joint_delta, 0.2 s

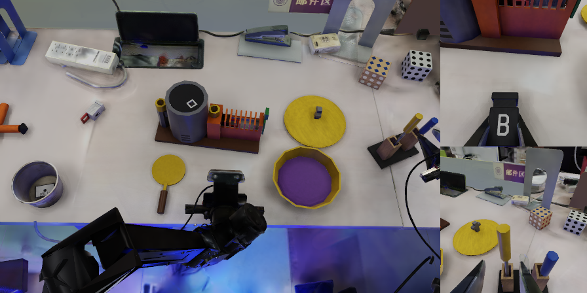R joints -41 85 45 9 -61 -29, 365 -433 176, 89 37 -26, 39 -92 1, 33. L joints -62 116 57 12 -49 -39, 318 -17 22, 86 -3 -52, -4 -100 -1, 26. Camera -11 8 840, 47 -2 -88, -2 -100 1

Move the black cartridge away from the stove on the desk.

R500500500500500500501 L501513498521493499474
